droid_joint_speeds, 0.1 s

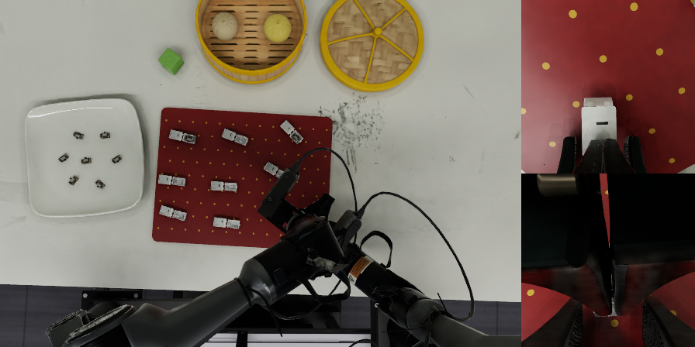R joints 34 102 -6 -18 -57 -1, 199 -90 16, 48 66 -58, 81 -59 0, 29. L joints -64 121 -92 2 62 -118, 205 -79 40, 3 -4 -100, 82 -57 5, 0. Camera 267 6 696, 5 0 -100, 3 -100 1

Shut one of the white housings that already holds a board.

[-0.10, -0.26, 0.05, -0.17, 0.20, 0.10, 0.70, 0.03, 0.05, -0.01, -0.06, 0.01, 0.01, 1.00]
